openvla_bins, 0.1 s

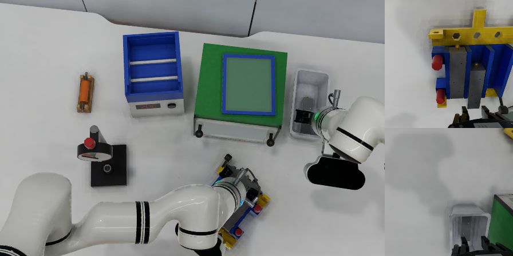R 247 -23 987, 6 -9 99, -99 -13 5, 27. L 111 103 994, 32 -10 94, -77 -61 20, 27. Camera 1025, 0 -32 -95

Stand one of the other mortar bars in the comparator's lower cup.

128 128 128 128 128 128 113 128 129 133 128 128 128 120
